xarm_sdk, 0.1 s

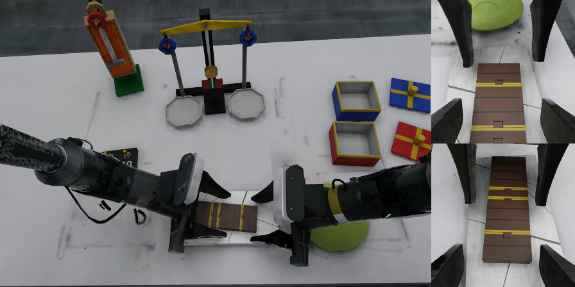R 184 -50 40, 9 76 -64, 99 -12 -1, 66. L 195 21 42, -13 -81 -58, -99 15 1, 66. Camera 17 -2 569, 52 5 -85, -2 -100 -7
right.set_servo_cartesian([183.5, -50.5, 39.8, -179.0, -50.1, 82.1])
right.set_gripper_position(576)
left.set_servo_cartesian([194.7, 21.5, 42.3, 179.0, -54.7, -97.7])
left.set_gripper_position(580)

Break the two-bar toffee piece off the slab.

right.set_servo_cartesian([189.2, -36.9, 27.7, -179.8, -50.3, 81.8])
right.set_gripper_position(585)
left.set_servo_cartesian([195.2, 6.0, 30.4, 180.4, -54.2, -98.2])
left.set_gripper_position(587)
